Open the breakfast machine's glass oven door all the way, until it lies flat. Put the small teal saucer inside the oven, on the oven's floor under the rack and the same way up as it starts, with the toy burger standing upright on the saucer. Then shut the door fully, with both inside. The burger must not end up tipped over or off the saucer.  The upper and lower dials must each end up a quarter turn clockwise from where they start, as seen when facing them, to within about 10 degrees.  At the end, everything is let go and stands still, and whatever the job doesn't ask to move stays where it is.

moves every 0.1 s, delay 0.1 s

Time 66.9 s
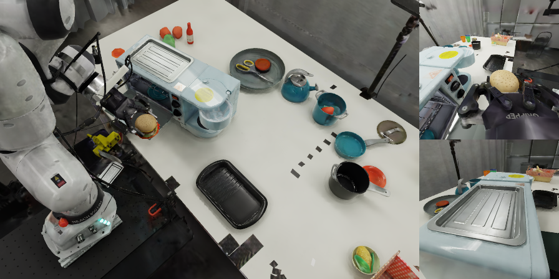C559 R451698382584540463460499409071e416567353

R476533555500443499490
R473535557500445500490e504514526
R470536557500447501490e507516528
R471534554499452501490
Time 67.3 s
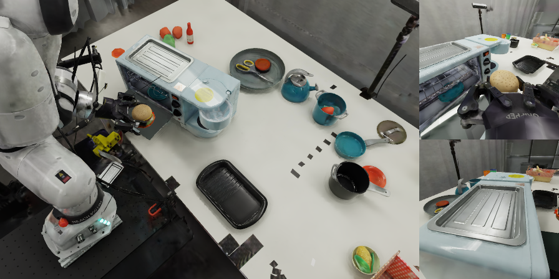C559 R444706402591538515516500401071e416570359

R471531550499456501490
R472528543499461501490
R473524539499464501490
R473521533499468500490
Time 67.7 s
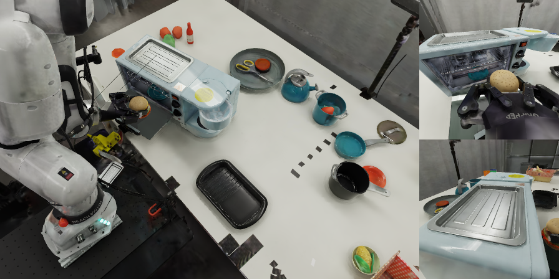C559 R437715420576538552556500417071e419575366

R473518530499470500490
R479513518498479500490
R485507508498486499490
R490503501498492499490
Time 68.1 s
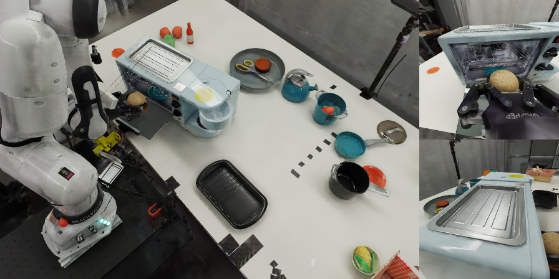C559 R432719429561538569574501433071e422578370

R491501499499494499490
R492501499499494499490
R493501499499495499490
R496501497499496500490
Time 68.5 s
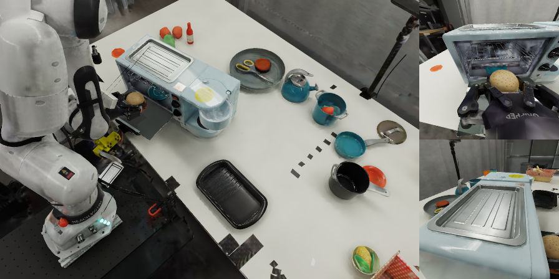C559 R430720430559538571577500436071e423579371

R498500496
R499500496
R501499497
R501498498
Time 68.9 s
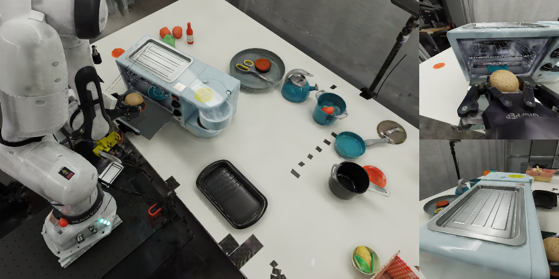C559 R429721429557539572578500438071e423579371

R502498499
R502497500
R502497500
R502497500
R501497500
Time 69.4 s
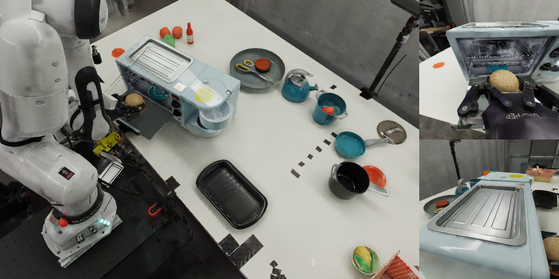C559 R429721429557539572578500438071e423579371

R500498500
hold
R498500500
R498500500
